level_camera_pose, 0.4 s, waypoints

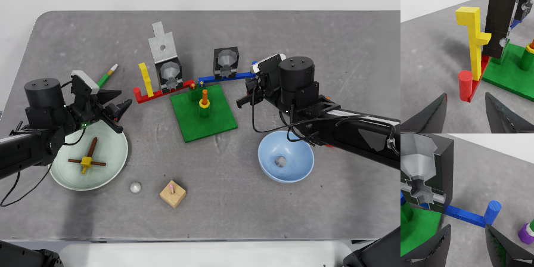R 138 588 463, -34 52 79, 89 -10 44, 34. L -186 596 406, 61 42 67, 74 0 -67, 35. Camera 713, 0 89 46, 100 0 0
R535647366466552579589490544034 L454649352561542567574500433035

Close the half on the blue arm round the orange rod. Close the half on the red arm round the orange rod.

R543647373454558567582499557034 L454649352561542567574500433036
